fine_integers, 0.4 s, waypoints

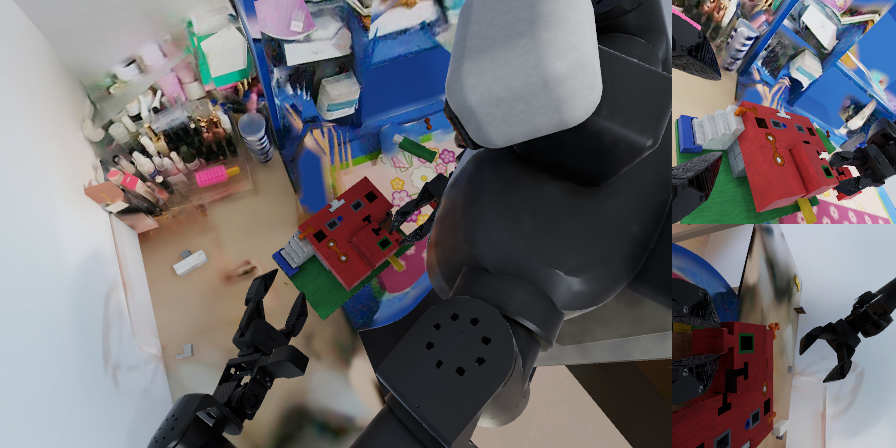R 145 -25 98, 33 91 -26, 94 -34 1, 26. L 287 191 148, 19 -91 -38, -78 10 -62, 73. Camera 111 304 1000, 17 -30 -94, -86 -51 0
14490,-2505,9843,-16830,-11843,-12989,2587,28700,19102,14815,11736,-20379,14995,7255

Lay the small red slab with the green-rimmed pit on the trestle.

14376,-2231,9220,-16970,-11880,-12780,0,28708,19117,14801,11724,-20366,15007,7264
